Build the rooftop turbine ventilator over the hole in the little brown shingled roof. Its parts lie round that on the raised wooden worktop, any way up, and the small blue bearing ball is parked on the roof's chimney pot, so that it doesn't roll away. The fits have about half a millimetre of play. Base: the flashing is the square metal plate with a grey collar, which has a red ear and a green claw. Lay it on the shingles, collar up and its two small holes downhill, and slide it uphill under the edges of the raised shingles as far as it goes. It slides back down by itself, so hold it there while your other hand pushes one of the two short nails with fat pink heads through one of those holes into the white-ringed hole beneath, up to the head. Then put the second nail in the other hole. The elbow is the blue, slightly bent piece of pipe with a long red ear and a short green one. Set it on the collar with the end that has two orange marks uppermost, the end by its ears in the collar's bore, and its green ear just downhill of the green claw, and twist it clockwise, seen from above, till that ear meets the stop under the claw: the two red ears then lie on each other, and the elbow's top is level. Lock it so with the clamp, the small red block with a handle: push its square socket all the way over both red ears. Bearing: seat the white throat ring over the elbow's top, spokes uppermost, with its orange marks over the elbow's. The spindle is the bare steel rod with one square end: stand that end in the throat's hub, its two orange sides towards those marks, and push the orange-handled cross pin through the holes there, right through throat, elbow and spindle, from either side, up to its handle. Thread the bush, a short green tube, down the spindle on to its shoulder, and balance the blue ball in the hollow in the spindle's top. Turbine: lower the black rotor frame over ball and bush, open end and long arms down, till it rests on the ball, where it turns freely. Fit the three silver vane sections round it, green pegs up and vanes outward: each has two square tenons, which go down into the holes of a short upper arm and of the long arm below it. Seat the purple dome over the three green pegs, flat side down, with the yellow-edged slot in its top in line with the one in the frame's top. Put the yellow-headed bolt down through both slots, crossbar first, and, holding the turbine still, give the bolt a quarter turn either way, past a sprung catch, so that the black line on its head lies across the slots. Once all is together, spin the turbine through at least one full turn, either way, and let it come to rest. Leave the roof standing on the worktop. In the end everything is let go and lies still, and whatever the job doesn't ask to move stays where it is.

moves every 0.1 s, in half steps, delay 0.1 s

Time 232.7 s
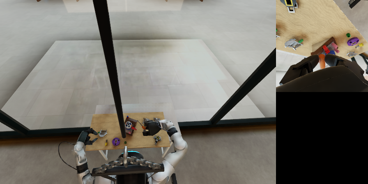C549 R516713347455585527430485430012e560678307 L430718333585546526478486597020e429720270

R496498498
R496500498
hold
hold
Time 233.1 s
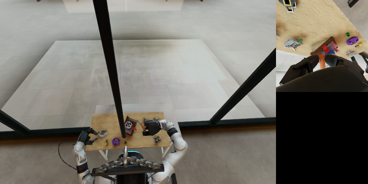C549 R516712347454584527430484430012e560678307 L430718333585546526478486597020e429720270

hold
hold
R498506501508494488492
R497514505516492475492
R496520508523488464492
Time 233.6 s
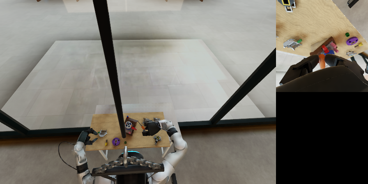C549 R515713347457586528431489428012e560678308 L430718333585546526478486597020e429720270

R498524507523488461492
R498524507525486460492
R499524508525486460492
R499524508526486462492
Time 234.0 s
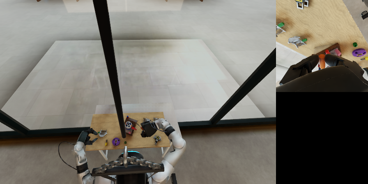C549 R514716347471589535436510424012e558676309 L430718333585546526478486597020e429720270

R499524508526488462492
R499522508526488462492
R497522510525486460492
R502522509523488461492
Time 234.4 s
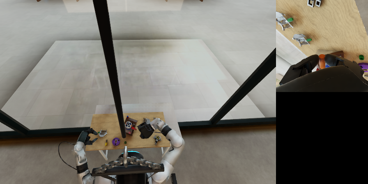C549 R512720349489587547449536422012e555674311 L430718333585546526478486597020e429720270

R502520509523488464492
R503514508519492472492
R503512508515492478492
R503514508512494480492
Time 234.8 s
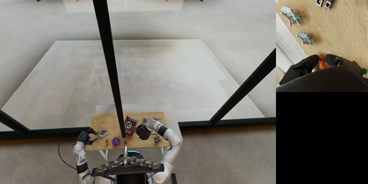C549 R512723349499584555459550423012e553673312 L430718333585546526478486597020e429720270

R503514508514494479492
R503510508512496483492e484482505
R505504506510498490492e488482502
R505504503
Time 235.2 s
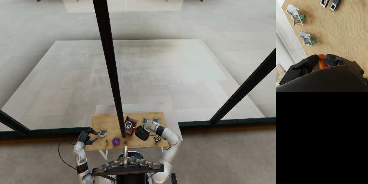C549 R512724350506579561468559426012e551672313 L430718333585546526478486597020e429720270

R504504502
R504500505
R504498505
R502498506
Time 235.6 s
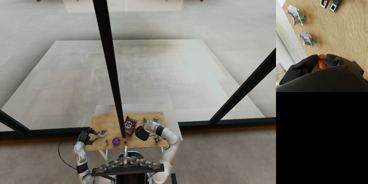C549 R512725349506580560468559426012e550671313 L430718333585546526478486597020e429720270

R501498504
R502498503
hold
hold
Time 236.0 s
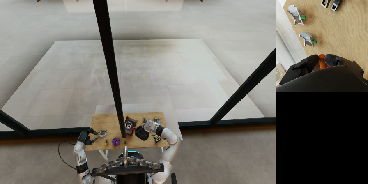C549 R512725350506579561468559426012e550671313 L430718333585546526478486597020e429720270

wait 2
R495500504500498500492
R491498505
R494498505
R497500502
R496500501
R494500502
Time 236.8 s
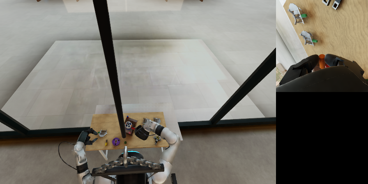C549 R511725351506579561468559426012e549671314 L430718333585546526478486597020e429720270

R491500502
R491500502e485490504
R491500502e485488504
R493504501
